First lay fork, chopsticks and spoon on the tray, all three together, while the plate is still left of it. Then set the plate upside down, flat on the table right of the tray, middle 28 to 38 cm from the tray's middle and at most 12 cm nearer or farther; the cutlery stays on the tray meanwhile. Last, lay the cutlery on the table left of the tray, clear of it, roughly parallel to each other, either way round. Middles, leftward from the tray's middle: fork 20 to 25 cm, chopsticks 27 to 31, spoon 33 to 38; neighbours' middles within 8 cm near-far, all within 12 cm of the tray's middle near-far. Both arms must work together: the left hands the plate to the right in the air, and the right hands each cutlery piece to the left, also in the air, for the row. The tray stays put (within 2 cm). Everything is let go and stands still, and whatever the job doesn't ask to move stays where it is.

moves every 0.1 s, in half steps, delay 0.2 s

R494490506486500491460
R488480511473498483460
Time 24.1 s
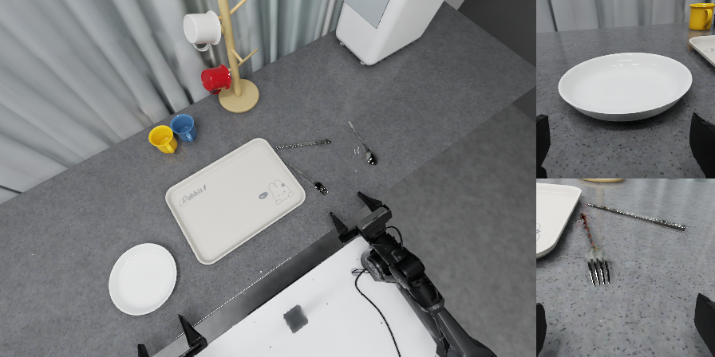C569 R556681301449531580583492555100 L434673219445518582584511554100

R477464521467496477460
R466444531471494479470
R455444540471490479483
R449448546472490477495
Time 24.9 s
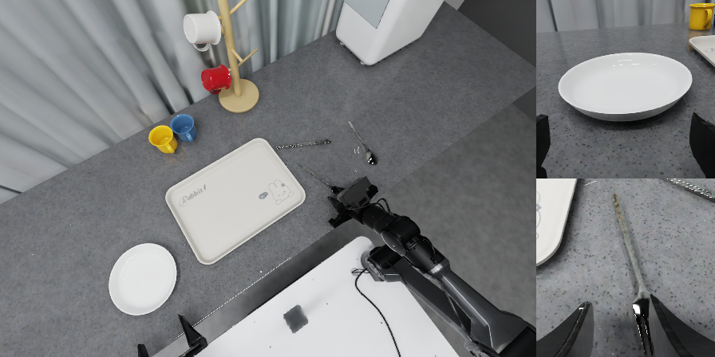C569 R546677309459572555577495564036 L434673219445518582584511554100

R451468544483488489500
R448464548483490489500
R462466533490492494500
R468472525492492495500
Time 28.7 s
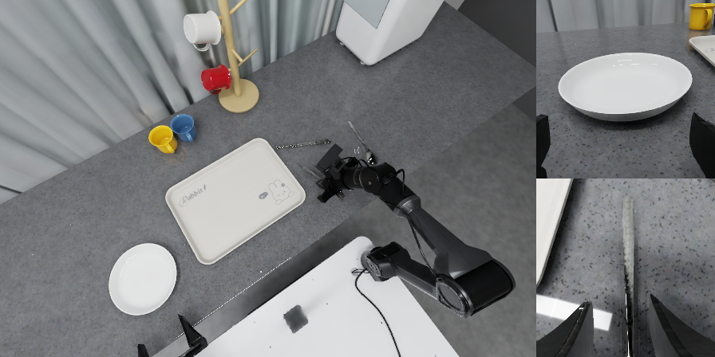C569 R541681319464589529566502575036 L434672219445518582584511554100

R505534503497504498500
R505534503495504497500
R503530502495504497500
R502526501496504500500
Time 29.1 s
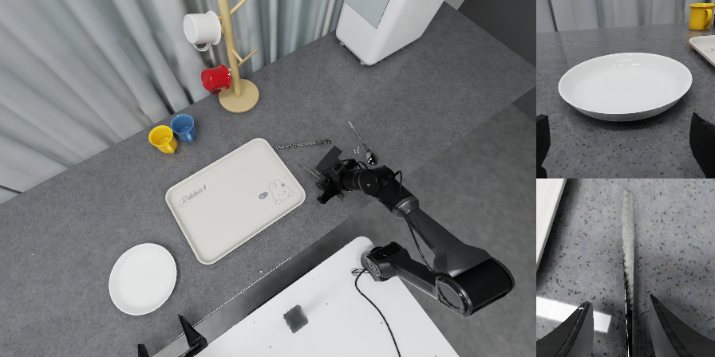C569 R542684320464588530566501575036 L434672219445518582584511554100

R503522499
R504520500
R503518499
R503518499
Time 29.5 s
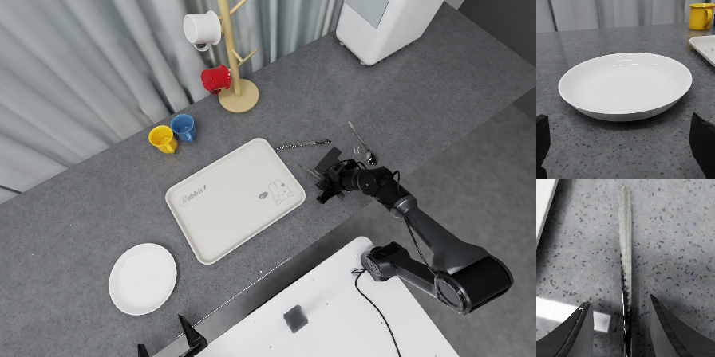C569 R542685320464588530567501575036 L434673219445518582584511554100

R503518499
R503514499
R503508499
hold
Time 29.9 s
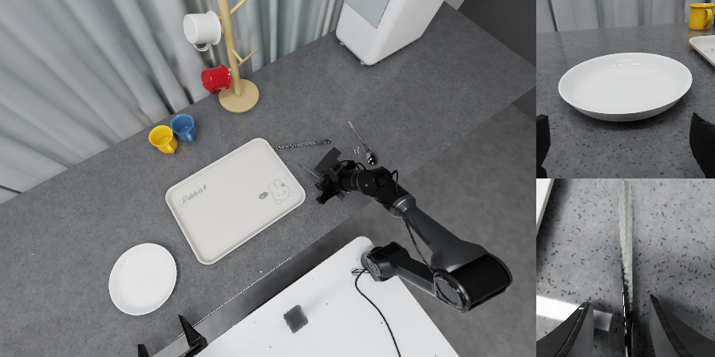C569 R542686320465589529567502574036 L434673219445518582584511554100

hold
hold
R502502501498500499464
R500502500498500499464
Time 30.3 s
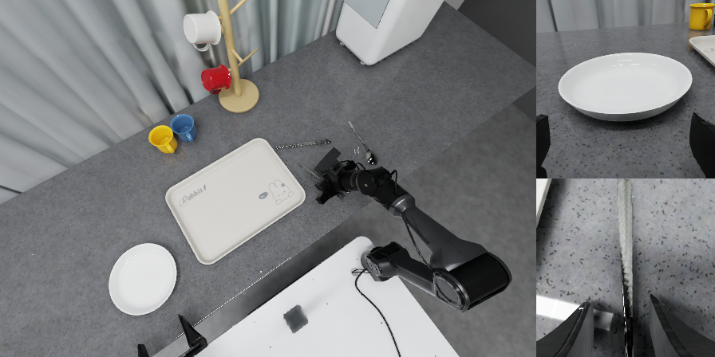C569 R542686320465589529567502574036 L434673219445518582584511554100

R501502498498500499479
R499502497498500499495
R499502497498500499495
R499500497498500499495
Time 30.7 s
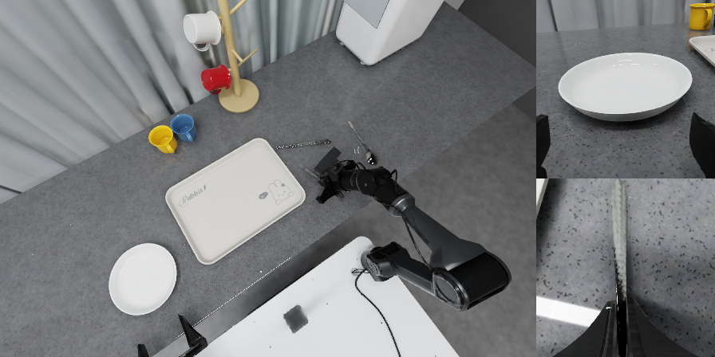C569 R542686320465589530568502574006 L434673219445518582584511554100

hold
hold
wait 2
R501476498
R501450498
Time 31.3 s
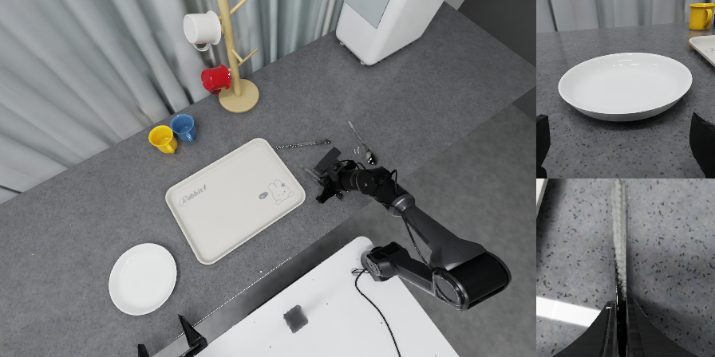C569 R542686320465589530568502573006 L434673219445518582584511554100

R473438490508486503495
R442430482516476508495
R422442477517468511495
R417454474514468509495
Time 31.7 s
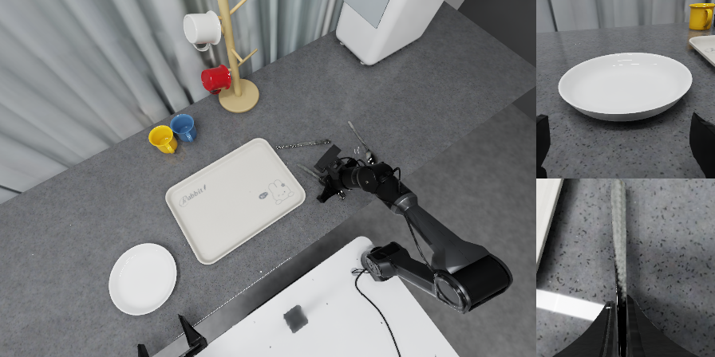C569 R539681318464589527563502577006 L434673219445518582584511554100

R430466479510474506495
R427472480508474505495
R423478480506472506495
R425478483506474506495
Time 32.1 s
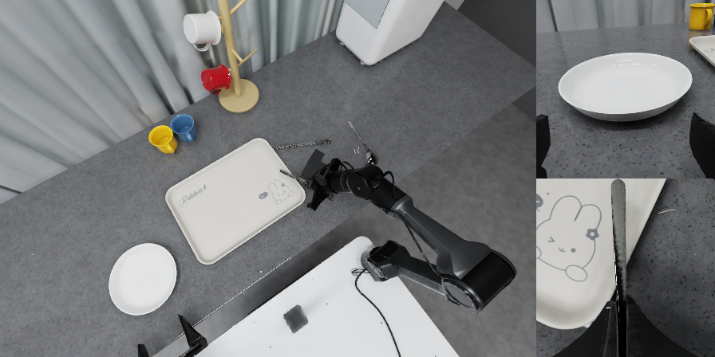C569 R527677314458588523548500588006 L434673219445518582584511554100

R420478480506474506495
R415476477506474509495
R418476476506476509495
R417478478506476509495
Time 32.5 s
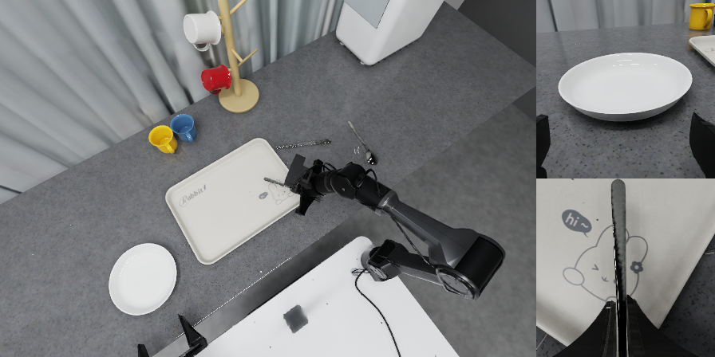C569 R515676310455588516534501594006 L434673219445518582584511554100

R412478478506476509495
R416476480508478510495
R414476479508478510495
R411478479507480511495
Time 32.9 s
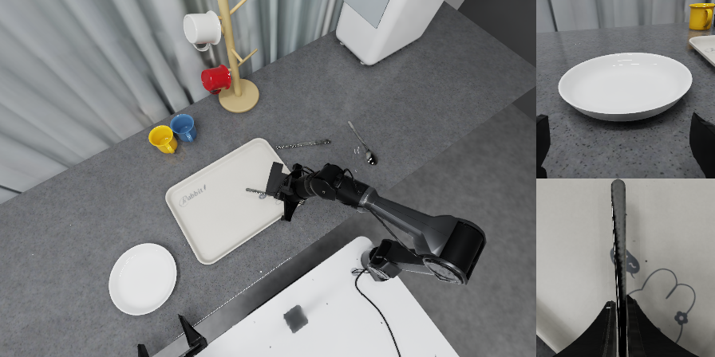C569 R503677305454588508521502598006 L434673219445518582584511554100

R415476481507482511495
R421484483507484511495
R429486486507486511495
R436486488508488510495
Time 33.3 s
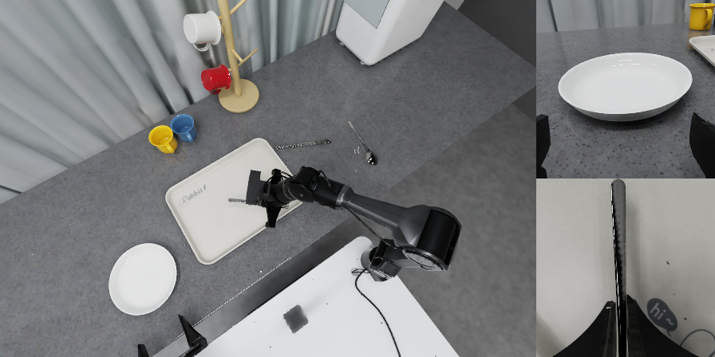C569 R491680300454589502510503600006 L434673219445518582584511554100

R443480492507490511495
R457472497509492513495
R473476502507496511495
R482478505505498510495
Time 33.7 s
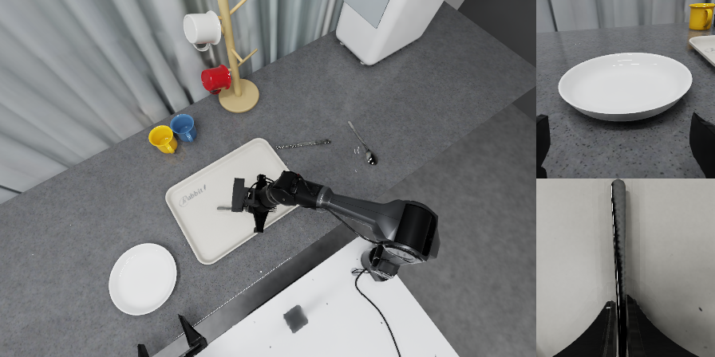C569 R484684298456590499503503600006 L434673219445518582584511554100

R484478506505500510495
R486478508505500510495
R487482506505500508495
R490486505503500507495
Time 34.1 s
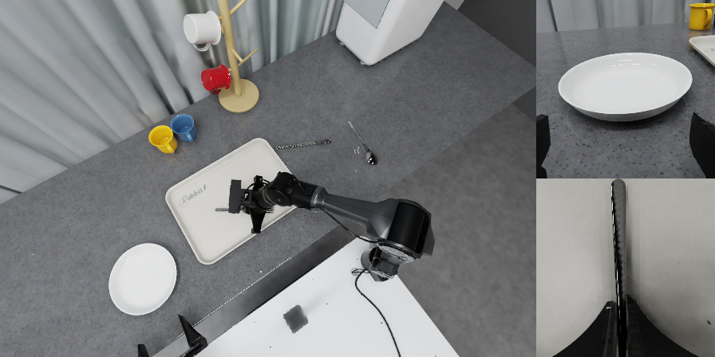C569 R482685298457590499503503600006 L434673219445518582584511554100

R493492503
R496490502502500504495
R497490501
R498490499
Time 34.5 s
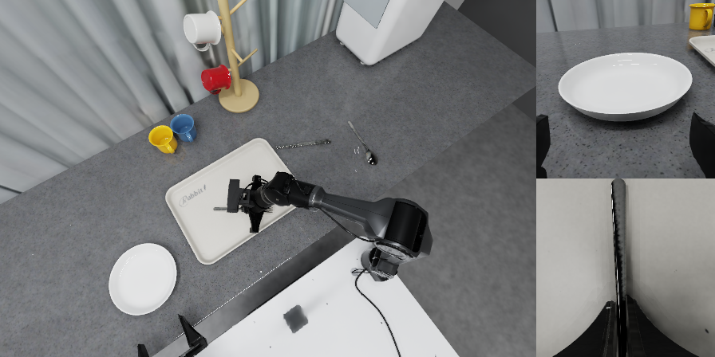C569 R481686299456590499503503600006 L434673219445518582584511554100

R500488500
R501488498
R501488498
R501488498
R501490498
R500490500
R500490500
R500492500
R500492500
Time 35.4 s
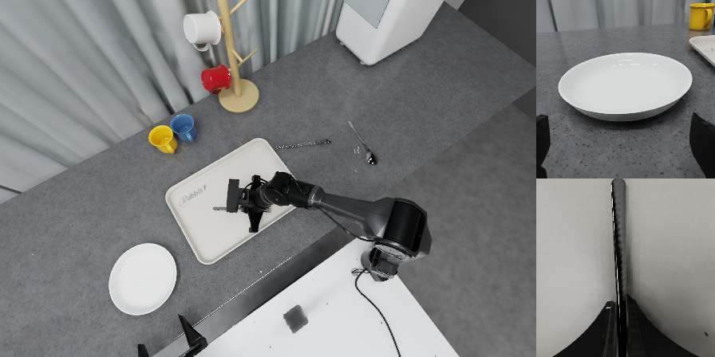C569 R481686299456590499503503600006 L434673219445518582584511554100

R499492502
R497492501
R496494502
R496494502
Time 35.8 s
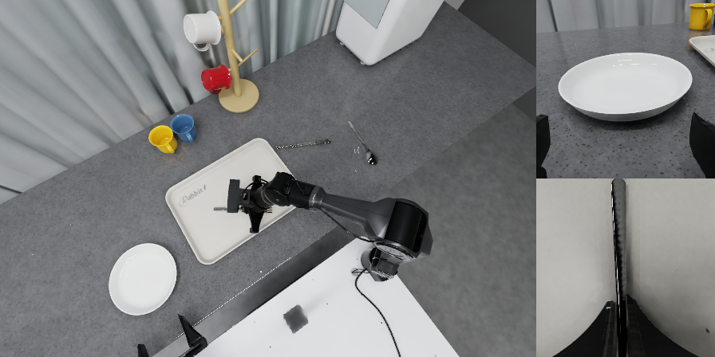C569 R481685298456590499503503600006 L434673219445518582584511554100

R497496501
R497496501
R497496501
R497498501
R499498502
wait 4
R499498502501498503540
R497496501501498503540
R498472499500500500529
R499450497497502501509
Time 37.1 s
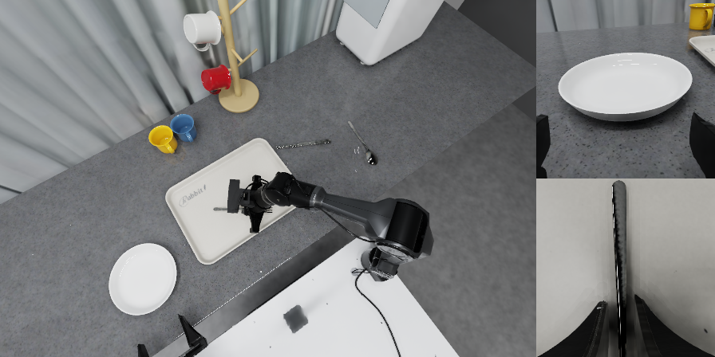C569 R481685298455589499502502600036 L434673219445518582584511554100

R527450513497508501500
R555462525498514499500
R574476540498518499500
R557496529498514496500
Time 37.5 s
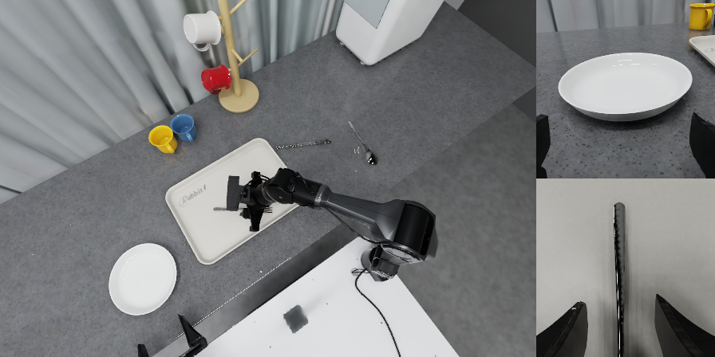C569 R483676300452588501503500600044 L434673219445518582584511554100

R560506529498516496500
R566510530496518495500
R579508540496522495500
R558508532497518498500
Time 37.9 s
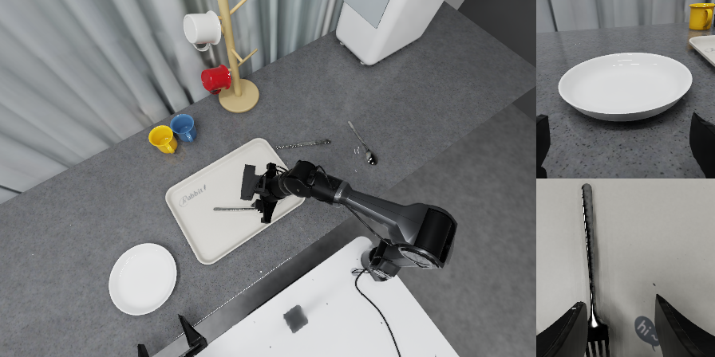C569 R493674305452588506513500599044 L434673219445518582584511554100

R559512530497518498500
R565514532495520497500
R576514541495526497500
R554512530497520498500
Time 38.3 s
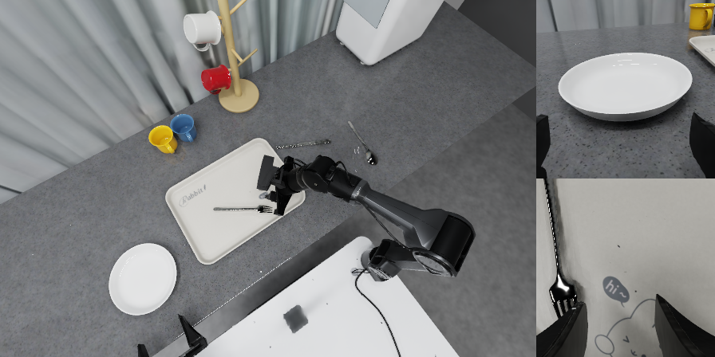C569 R503673311453588512523499597044 L434673219445518582584511554100

R554514530494520498500
R563516535494524498500
R575518543494528498500
R556518528494520498500
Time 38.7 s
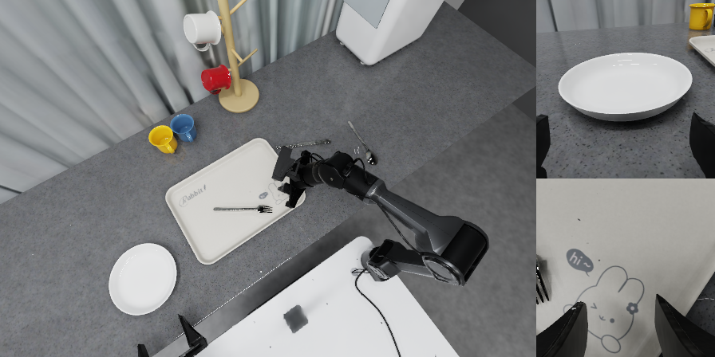C569 R513672317455587518535498594044 L434673219445518582584511554100

R556518528494522498500
R562518532494524498500
R573520542494530498500
R554520530494522498500
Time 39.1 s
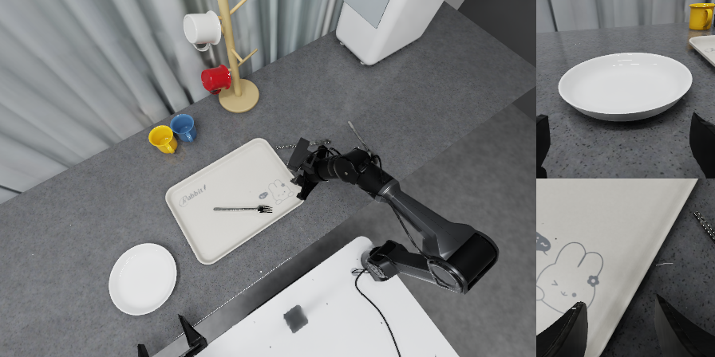C569 R522672322457587524545498589044 L434673219445518582584511554100

R556520531494522498500
R563520535494526498500
R573520542493530500500
R554520530493524500500
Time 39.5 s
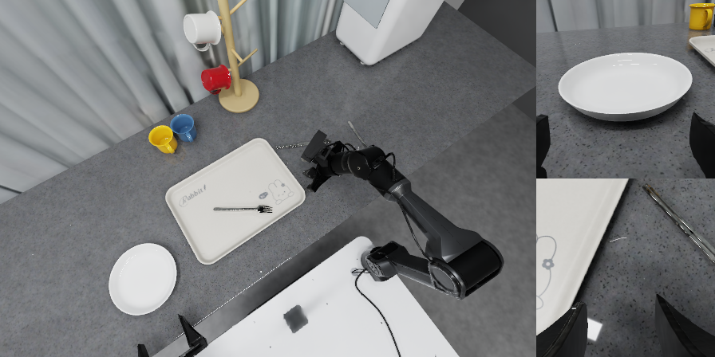C569 R533672328461587531558497582044 L434673219445518582584511554100

R554522530493524500500
R563522535493526500500
R575522543493530500500
R554522530494522501500
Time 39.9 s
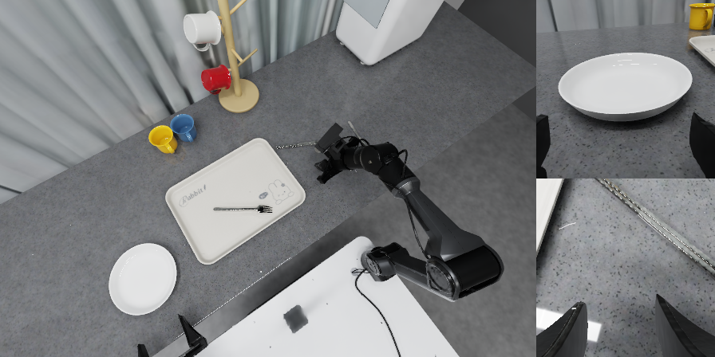C569 R543672333466587536569497573044 L434673219445518582584511554100

R555526533492522502500
R561528539492524502500
R574528544492528502500
R555524537493522503500
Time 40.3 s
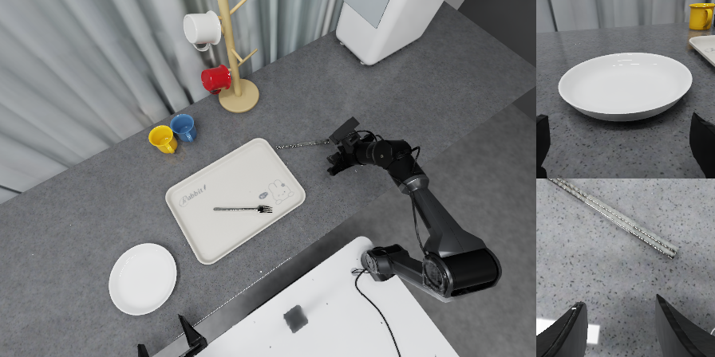C569 R553672338471587540577497563044 L434673219445518582584511554100

R555520540493522503500
R562522544493524503500
R573524549493526503500
R555522537493520503500
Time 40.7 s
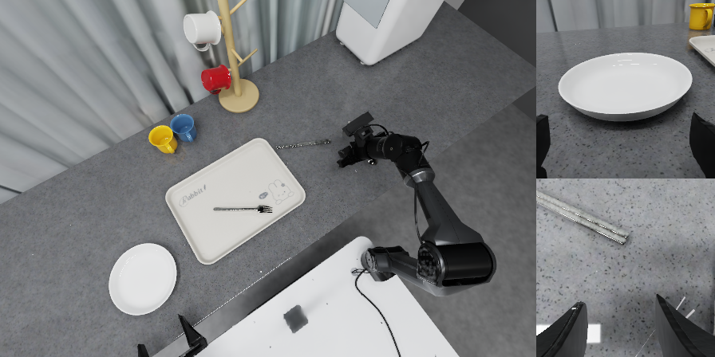C569 R563674344476587542585498553044 L434673219445518582584511554100

R553528536492518505500
R555532537491518504500
R557534536491518504500
R551532532492516505500
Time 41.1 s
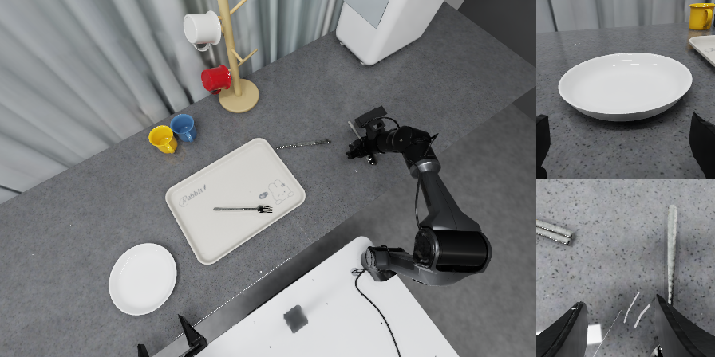C569 R572676349480588543590499545044 L434673219445518582584511554100

R535526522493512503500
R519532515495508504500
R508536510495504504500
R506540506495504504500
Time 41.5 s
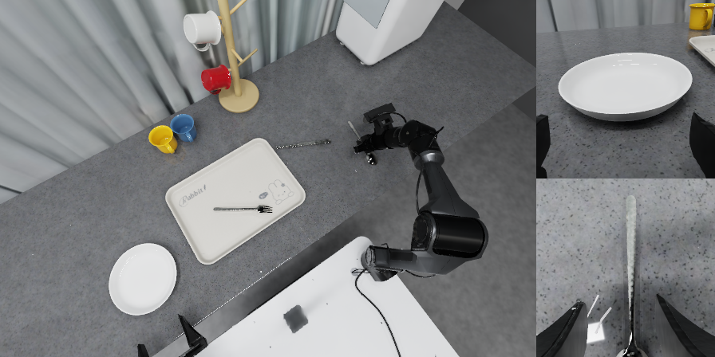C569 R578678353482589542592500539044 L434673219445518582584511554100

R504542500493504503500
R504542498492504505500
R501540498492504505500
R501540498495504504500
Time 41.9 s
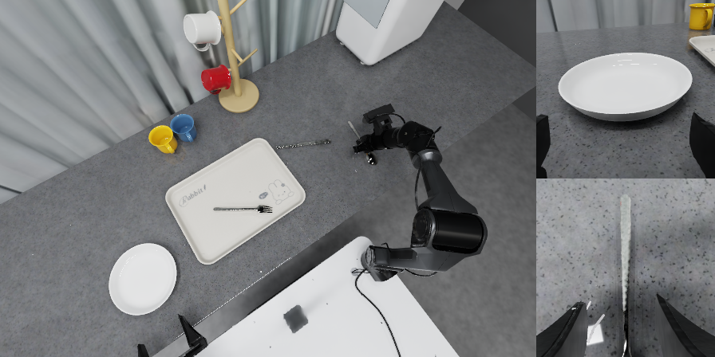C569 R579681354482589543592499539044 L434673219445518582584511554100

R502538497495504504500
R502534497493502503500
R501528498493502503500
R502524497492502505500
